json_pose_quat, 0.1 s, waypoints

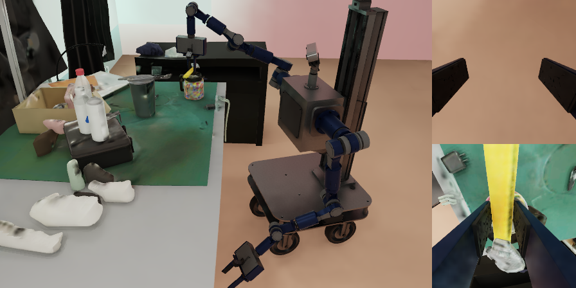R 548 -425 181, 2 0 -100, 87 -50 1, 24. L 564 410 -506, 73 5 -68, 2 -100 -6, 86. Base. Head -26 20. Camera 879 1440 911, -20 -82 -54, -97 24 0
{"right": {"position": [0.548, -0.425, 0.181], "rotation": [0.003, 0.865, 0.501, 0.008], "gripper": 0.024}, "left": {"position": [0.564, 0.410, -0.506], "rotation": [0.030, -0.916, 0.001, -0.400], "gripper": 0.086}, "base": [0.000, 0.000, 0.000], "head": [-0.453, 0.347]}

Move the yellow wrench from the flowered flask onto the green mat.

{"right": {"position": [0.559, -0.402, 0.196], "rotation": [-0.003, 0.866, 0.500, -0.003], "gripper": 0.000}, "left": {"position": [0.562, 0.413, -0.506], "rotation": [0.026, -0.917, -0.001, -0.397]}, "base": [0.000, 0.000, -0.001], "head": [-0.448, 0.346]}
